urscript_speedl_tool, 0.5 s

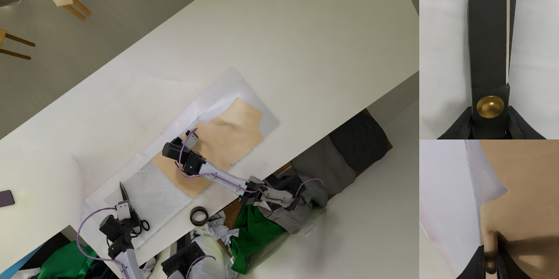R -56 1139 -201, -34 93 15, 58 33 -74, 8. L -270 1139 -529, -3 99 12, 97 0 26, 25. Camera 1159, 9 98 -16, 100 -9 0

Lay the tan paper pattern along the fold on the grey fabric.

speedl(in_tool([-0.002, -0.001, 0.001, 0.00, 0.00, 0.00]), a=5) # right
rq_move(255) # right
speedl(in_tool([0.000, 0.000, 0.001, 0.00, 0.00, 0.00]), a=5) # left
rq_move(255) # left
